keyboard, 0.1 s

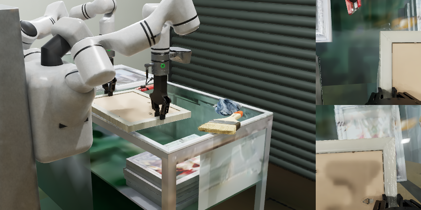R 5 445 1214, -1 100 -2, 57 -1 -82, 25. L -193 447 1475, -3 100 -1, 59 1 -81, 24. Camera 494, 0 32 95, 100 0 0

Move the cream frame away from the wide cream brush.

R> a15 s1 x11 L> a15 s1 x11
